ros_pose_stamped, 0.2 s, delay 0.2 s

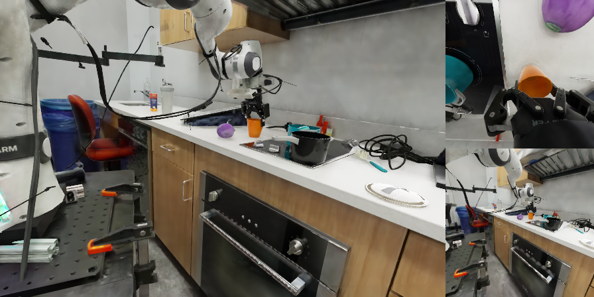R 722 389 52, 25 9 -96, -35 94 0, 78. Camera 209 -476 201, 37 89 -26, 93 -36 6
pose: {position: {x: 0.7216, y: 0.3894, z: 0.0525}, orientation: {x: -0.175, y: 0.975, z: 0.023, w: 0.131}}
gripper: {position: 0.0778}

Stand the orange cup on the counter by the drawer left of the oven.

pose: {position: {x: 0.7198, y: 0.3891, z: 0.0534}, orientation: {x: -0.176, y: 0.976, z: 0.023, w: 0.127}}
gripper: {position: 0.0886}
